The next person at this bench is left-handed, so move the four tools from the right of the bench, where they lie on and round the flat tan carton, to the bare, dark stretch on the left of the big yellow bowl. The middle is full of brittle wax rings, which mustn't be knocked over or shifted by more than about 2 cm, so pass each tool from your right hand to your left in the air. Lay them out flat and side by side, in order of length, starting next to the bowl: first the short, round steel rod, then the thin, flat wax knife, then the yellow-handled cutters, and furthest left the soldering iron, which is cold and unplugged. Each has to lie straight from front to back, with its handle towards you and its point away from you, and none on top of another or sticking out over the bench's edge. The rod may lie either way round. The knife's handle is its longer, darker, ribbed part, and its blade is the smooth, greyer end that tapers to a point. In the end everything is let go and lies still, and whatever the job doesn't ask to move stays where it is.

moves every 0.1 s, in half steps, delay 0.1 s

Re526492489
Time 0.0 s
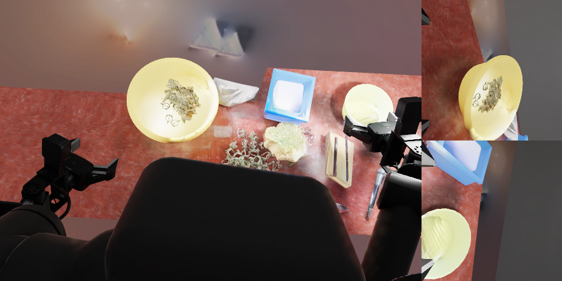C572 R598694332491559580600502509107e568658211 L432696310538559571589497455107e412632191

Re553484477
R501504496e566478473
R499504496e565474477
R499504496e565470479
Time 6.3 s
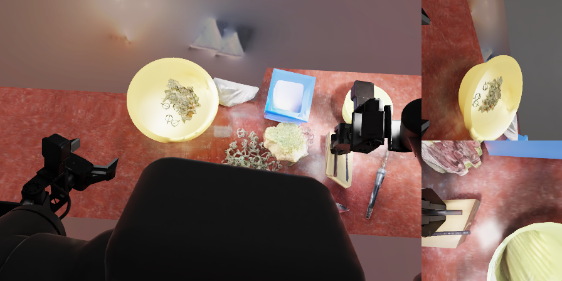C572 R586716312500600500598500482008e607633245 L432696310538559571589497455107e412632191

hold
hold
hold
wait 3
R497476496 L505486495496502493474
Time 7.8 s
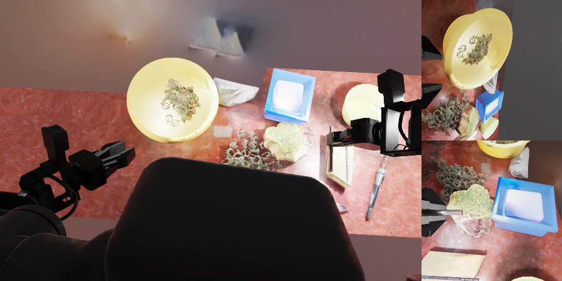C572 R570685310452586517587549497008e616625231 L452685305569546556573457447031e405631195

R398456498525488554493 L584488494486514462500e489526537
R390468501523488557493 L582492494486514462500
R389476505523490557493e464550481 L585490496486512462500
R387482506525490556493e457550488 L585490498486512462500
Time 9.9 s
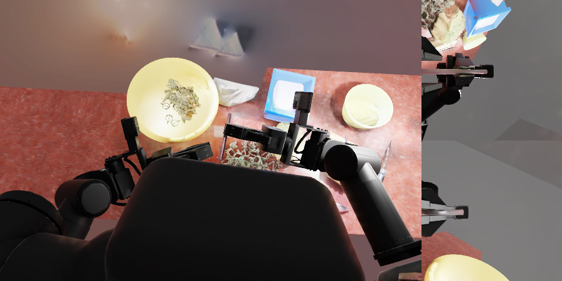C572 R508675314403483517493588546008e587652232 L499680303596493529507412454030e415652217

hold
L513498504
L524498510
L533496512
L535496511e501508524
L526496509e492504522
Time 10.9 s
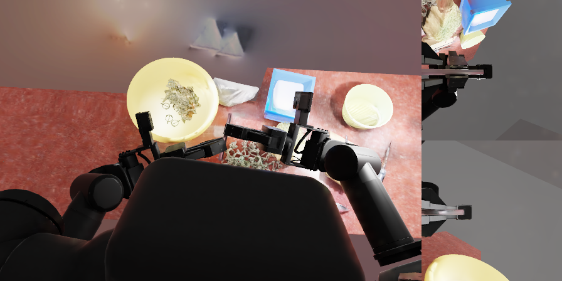C572 R508675314403483517493588546008e587652232 L507679306596493528507412454014e416654221

L500500498500500500492
L500500498500500500492
L500500498500500500492
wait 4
R500500502500500500523
R500500502500500500523
R500500502500500500518
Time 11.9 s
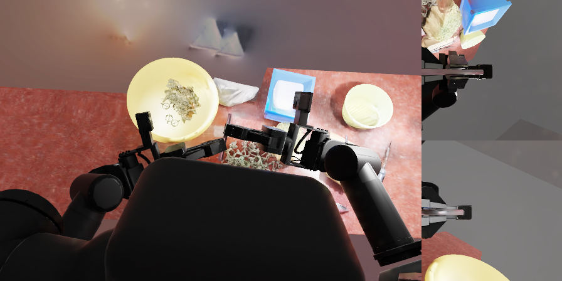C572 R508675314403483517493588546018e587652232 L507679306596493528507412454009e416654221

R500500500500500500505
hold
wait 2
R522504498499500496500 L478500502498500502492
R546508493496502491500 L456502503499498506492
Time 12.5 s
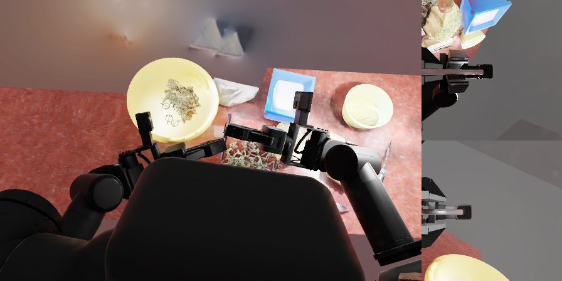C572 R509675314403484517493588546029e588651231 L506679306596493528507412454009e415653220

R574510492488506472500 L420506508499492527492
R587514487481508455500 L400510507496486544492
R601510486481508445500 L384508511498484551492
R603510486481508443500 L382510511496484554492
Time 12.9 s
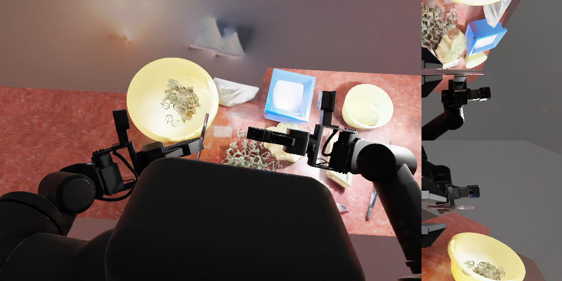C572 R524678312403510522517592536029e598645227 L491681307593515534529415457009e406647217

R604508490481510443500 L381512515497482556492
R604510492479510443500 L381514517499482555492
R606510491479510443500 L381520517497484556492
R607510495481510443500 L381524519497484556492
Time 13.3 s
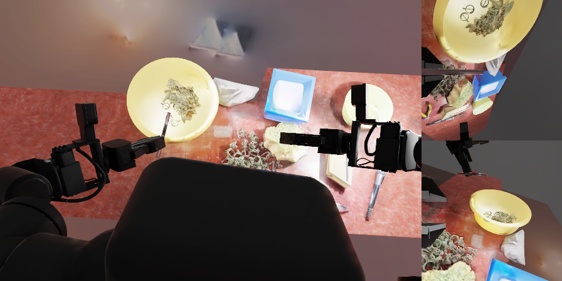C572 R545682310418552524557580519029e609635225 L467685310575551543566433465009e396638212

R605514496481510443500e547436521 L386530522499484555492
R605518496479510443500e547430530 L390536522497484556492
R609526493476508441500 L394548523497484556492
R603530496477508443500 L403554525498484553492
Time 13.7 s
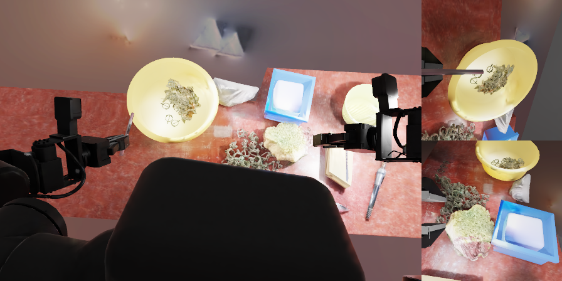C572 R567685308449584518586551503029e617625229 L443693314542577548591465476009e392635214

R598538499477510443500 L418574520497484549492
R593546498479510443500 L432588519495484548492
R571554500483508452500 L458588514497492525492
R549558503485506464500 L480584512
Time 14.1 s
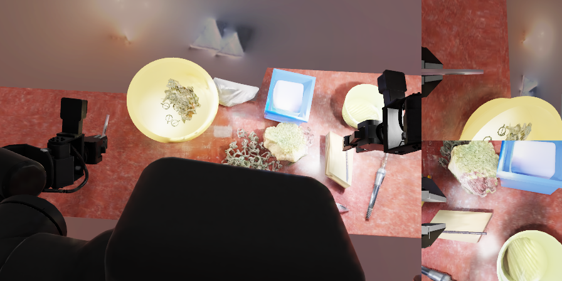C572 R588694308489599506599512491029e618621237 L426708318508586550599499487009e393638219

R527552503491502483500 L484568503
R513544504e493506516 L494552499
R507530503e500498508 L498530502
R502518500 L498518502
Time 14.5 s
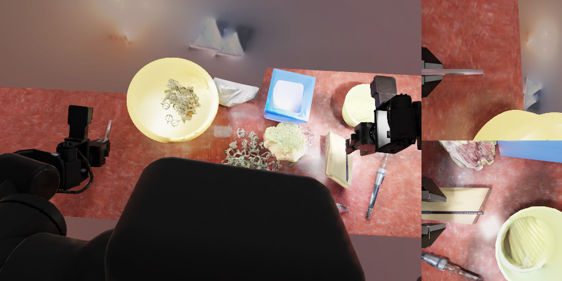C572 R593704309500600501599500489029e615623241 L424720319507587550599499487009e394640221

R500506500 L498506502
hold
hold
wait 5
R502516508 L500500500500500500516
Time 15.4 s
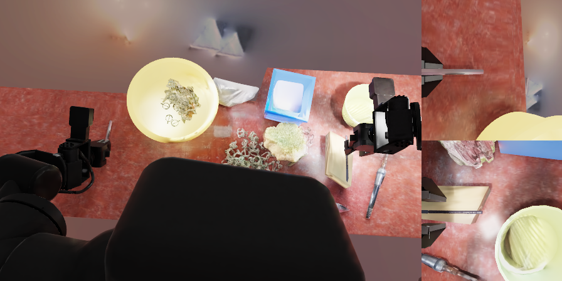C572 R593705309500600500599500489029e615623242 L424721319507587550599499487009e394640222

R501530516500502500500 L500500500500500500516
R498538513 L500500500500500500513
R500540508
R501534504 L499480494
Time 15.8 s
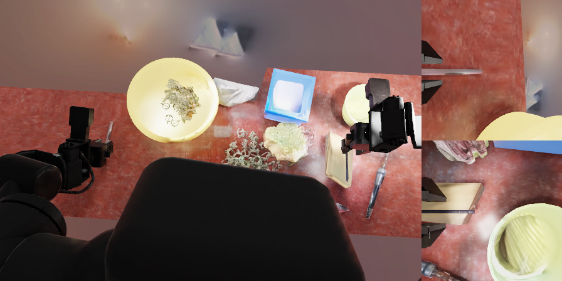C572 R594712311500600500599500488029e612626245 L424721319507587550599499487022e394640221

R498524500 L498462488
R500514500 L496438480
R500510498 L497424474
R500506498500502500471 L496430478
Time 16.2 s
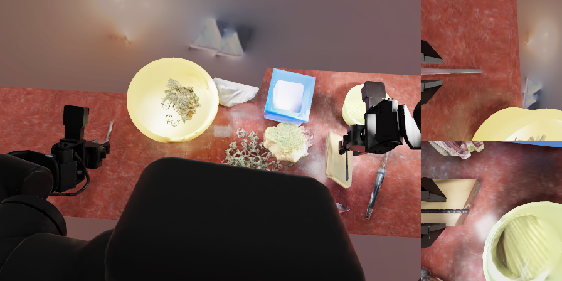C572 R594715312500600500599500488029e611627246 L424713316507587549599499487022e393638218

R498504498500502500471 L497444482
R497502496498500500482e505492503 L498470490
R497502496498500500495e505492503 L500490498
R499502496498500500494
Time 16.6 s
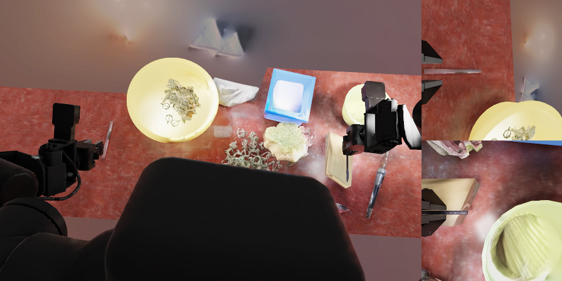C572 R594715312500600500599500487006e611627246 L423704313507587550599500487022e392635214

R501502496500500500494
R501502496
hold
hold
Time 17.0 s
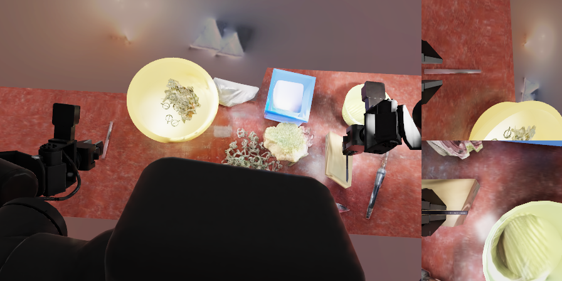C572 R594715312500600501599500487006e612626246 L423704313507587550599499487022e392635214

hold
R499476494 L502486498498496492500
R496452493 L503476495499492484500
R483414497511494514494 L509462496499486472505
R467390496520488529494 L521454492497482464505
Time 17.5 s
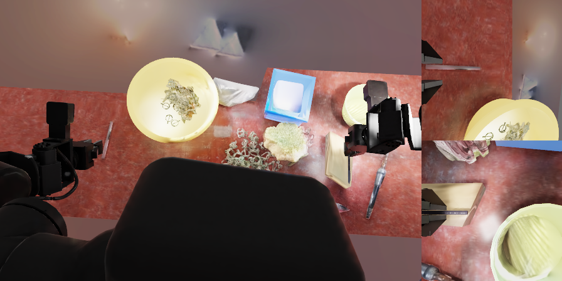C572 R592709310498600501599502488006e614624243 L425700312513586549599490491023e394635212

R447386492527480535494 L530450496497476462506
R423394491532472541494 L540452498496474460500
R406414490536464540494 L549458501494472460500
R401432493538462537494 L551466500490470461500
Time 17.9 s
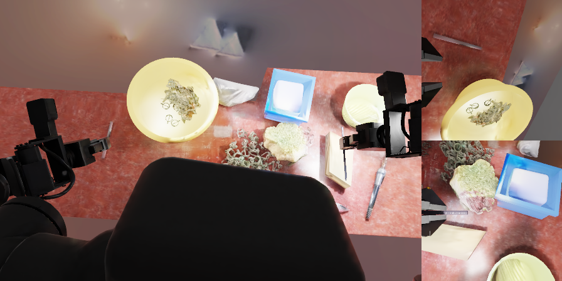C572 R579688309469593517595530507006e622614232 L433691311530582549592462508029e401639208

R394452490537458533494 L559470501488470462500
R398464489539458531494 L563476500487468464500
R398472489541458531494 L571480498485468464500e527504480
R402480491540460529494 L575480499483470465500e519498482
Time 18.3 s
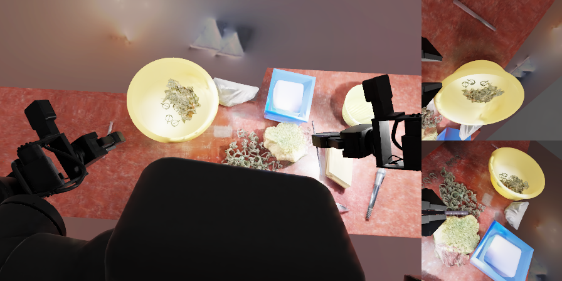C572 R558678308441575529578544545006e624612224 L445684311539577551574441532029e411644206

R404488490540460529494 L578486491477474466500
R405490492542460528494 L578486495477472466500
R409494493544462528494 L580486501475472466500e528512499
R416496496544464528494 L580486501473474465500e515510505
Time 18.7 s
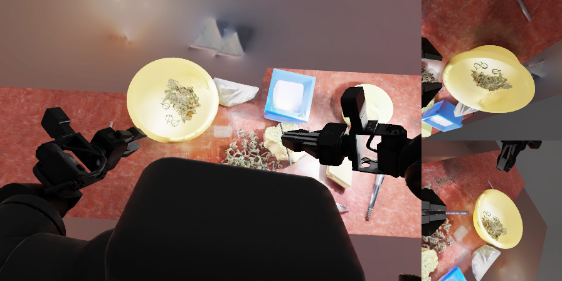C572 R539675308419552528551536578006e621618221 L459681311546574548549433556029e418646204

R420500497544466528494 L580492494471480467500
R423498501545466530494 L579492497471480467500
R425500502545468530494 L578494501471482465500e529520521
R428500508547470532494 L576496503468484463500e511518526
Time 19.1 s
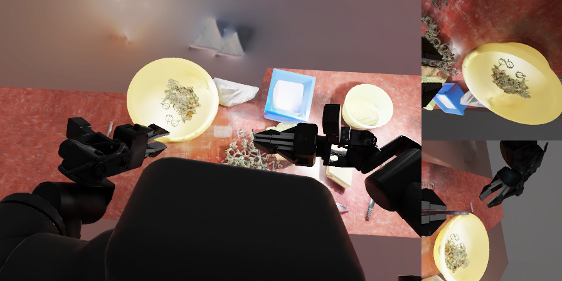C572 R523675307405526518522514597006e610633224 L474680310556572541523439576029e426650205

R431498510549470531494 L573502498469488465500
R433500513549472531494 L573504500468490463500
R444498515542476528494 L561508500471492467500e509514527
R452500516535480524494 L552508504476494470500e485510527
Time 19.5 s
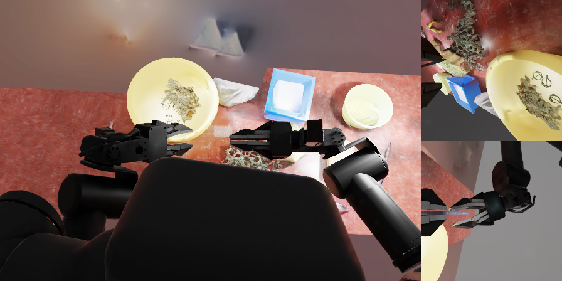C572 R509674307400500500500482598006e592648233 L488680311571563531501455589029e431653210

R468498514526486517494 L535510499484498481500
R476496515517492513494 L524510499489498488500
R490496510509496506494 L512506500495498493500e482500510
R497496507 L506504499e475498509
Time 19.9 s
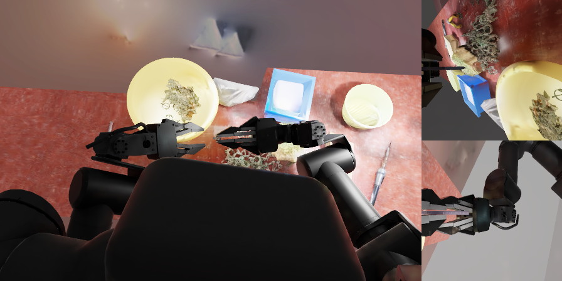C572 R502675308401489489493466594006e578653244 L494681311578556527492465593029e430655213

R503496506 L502504498
R501496504 L504500497
R501494504
R501494504
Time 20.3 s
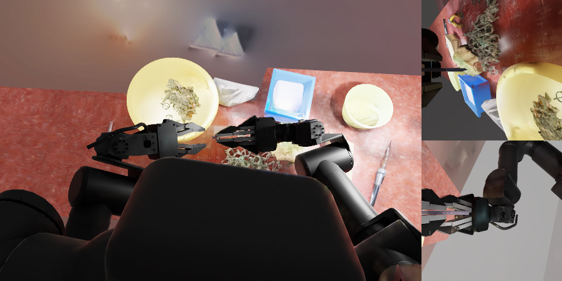C572 R503675308401490489493466594006e577653245 L494681311578556527493465593029e427655214

R500496502
hold
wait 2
L509508504
L520516506
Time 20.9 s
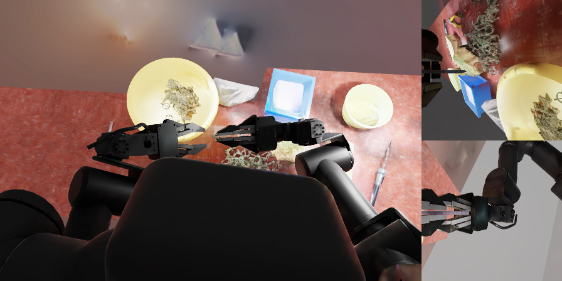C572 R503674309401489489493465593006e577653245 L495682311578556527493465594029e427655214

L526522509e475504527
L528522509e464504534
L521518504
L515510503
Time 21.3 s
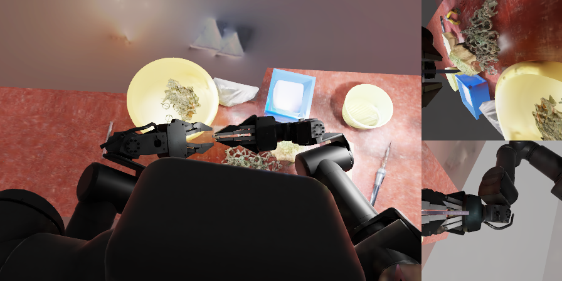C572 R503674309401489489493465593006e577653245 L499685313578556527493465593029e423655218

L507504503500500500471e479500516
L502502502500500500471e478498514
L500500500500502500481
L502498500500500500494
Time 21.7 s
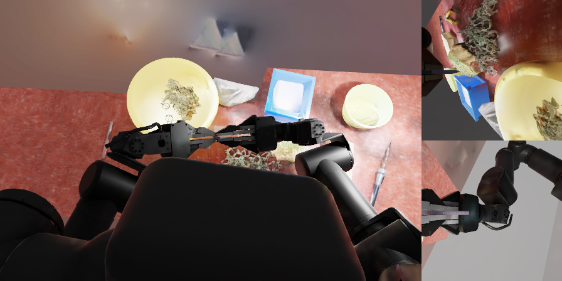C572 R503674308401489489493465593006e577653245 L500686313578556527493465594006e421655220

L502500500500500500495
L502500500500500500495
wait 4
R500500500500502500522
R500500500500500500522
R500500498498500500518
R500502500498500500505
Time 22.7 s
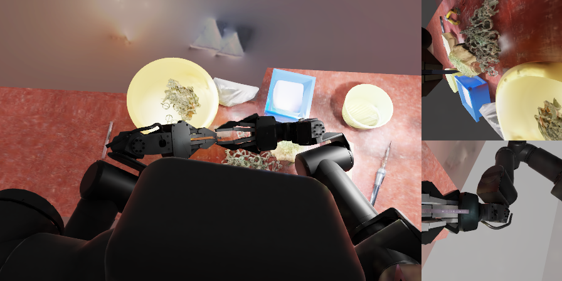C572 R503674309401489489494465593025e577653245 L501686313578556527493465594006e421655221

hold
hold
hold
R518502500496504501505 L482496502
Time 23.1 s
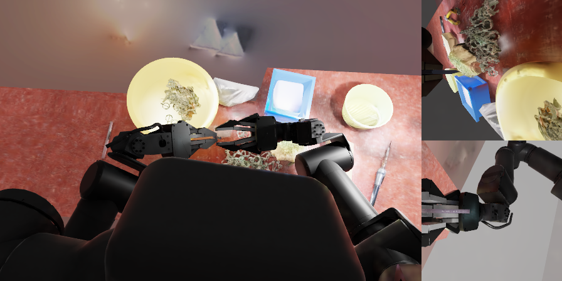C572 R503674309401489489494465594027e577653244 L501686313578556527493465594006e421655221

R535504501492508500505 L466492503
R543508500474524501509 L452492503507506515494e446484515
R536504499460538502506 L445492503512512528494e436482527
R536508487454542503509 L446492505517516535494
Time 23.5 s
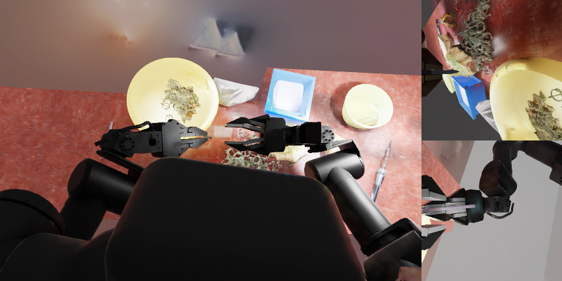C572 R509675310401488504507478597035e584652237 L494685313575561526498463593006e415653222

R538504484452544503506 L448490506519516533494
R537506481450542504500 L446492506519518533494
R537506479450540504500 L442494507519518533494
R535506481450540504500 L441496510521518533494
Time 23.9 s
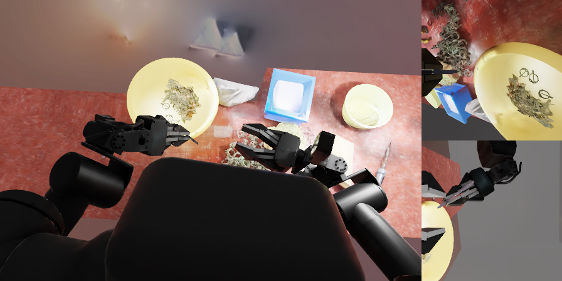C572 R517676309408493540539513591041e597646218 L482684314562574526519454587006e404649227

R535506479450540506500e538452425 L441498510521518533494
R536506477448540506500e534452434 L438500508521518533494
R536506477448540506500 L438500508520520531494
R538506476450540506500 L439502510520520531494
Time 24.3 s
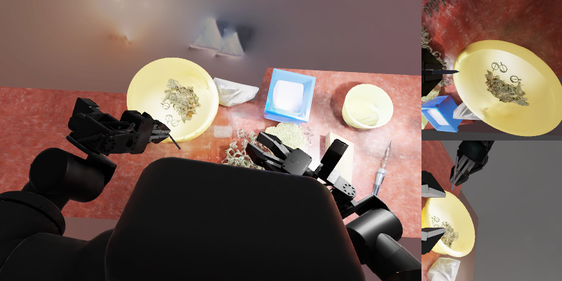C572 R525678307425510566562546564041e605637204 L470684316548582531541448575006e393642230

R536506477449540508500 L437504512520520531494e458458506
R538508474449538508500 L437506510520522529494
R538506476449538508500 L433510511520522529494
R540508474449538510500 L431514512520524529494
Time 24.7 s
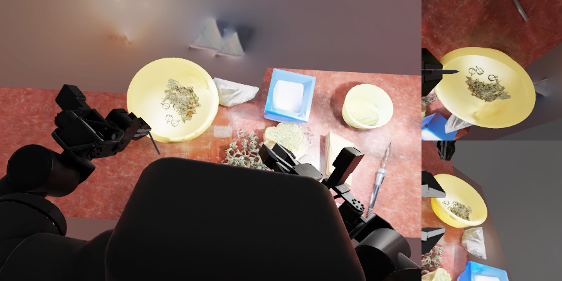C572 R534680303447535577572566520041e610628197 L458685318535586537563449559006e384633232

R538504474451538512500 L433514511518524529494
R542508475451540512500 L431518513516526529494
R542508475451540512500 L431520513516526528494
R544508473451540512500 L429522514516526529494
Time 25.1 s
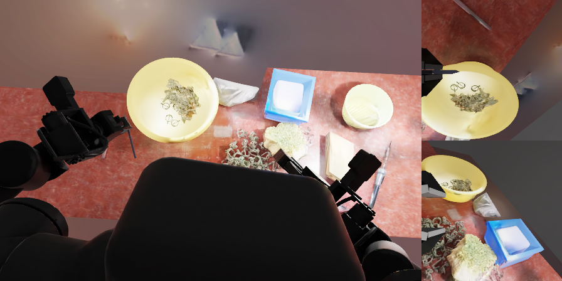C572 R543683298466560572565571472041e613622195 L445688321526586543581456539006e377622234

R546508473453542511500 L433526511514528528494
R548510472453542511500 L435530513512528528494
R548512472454544513500 L434532515510528529494
R552514474457546510500 L440536514508528529494
